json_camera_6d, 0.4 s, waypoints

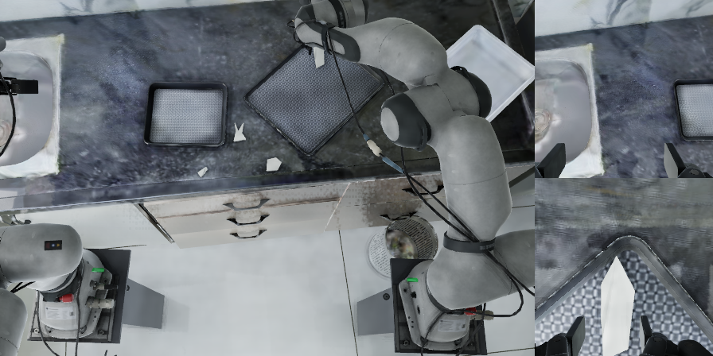R 158 -392 1499, 0 33 95, 100 -8 3, 53. L -534 -195 1030, 2 -18 98, 100 5 -1, 89. Camera 1326, 1 -32 -95
{"right": {"position": [0.158, -0.392, 1.499], "rotation": [-0.090, -0.942, 0.325, 0.996, -0.084, 0.032], "gripper": 0.053}, "left": {"position": [-0.534, -0.195, 1.030], "rotation": [0.051, -0.982, -0.184, 0.999, 0.053, -0.008], "gripper": 0.089}}

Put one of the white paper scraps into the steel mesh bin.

{"right": {"position": [0.160, -0.390, 1.520], "rotation": [-0.115, -0.941, 0.317, 0.993, -0.106, 0.047], "gripper": 0.053}, "left": {"position": [-0.534, -0.195, 1.030], "rotation": [0.051, -0.982, -0.184, 0.999, 0.053, -0.008], "gripper": 0.089}}
